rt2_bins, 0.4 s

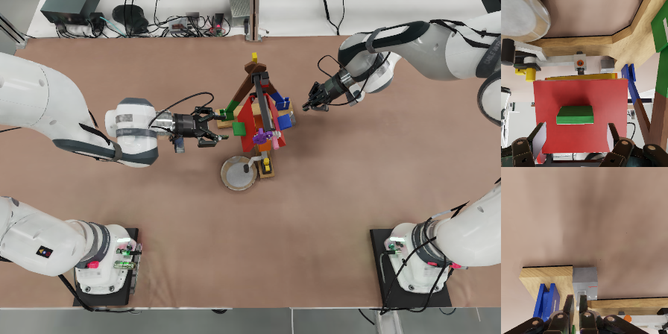R 517 -194 90, -11 64 -76, -99 -17 0, 7. L 375 113 188, 17 -91 -37, 98 17 2, 68. Camera -53 19 934, 35 1 -94, 0 -100 -1

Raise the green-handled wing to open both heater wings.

0 128 128 128 128 128 128 234 130 112 121 129 128 129 50
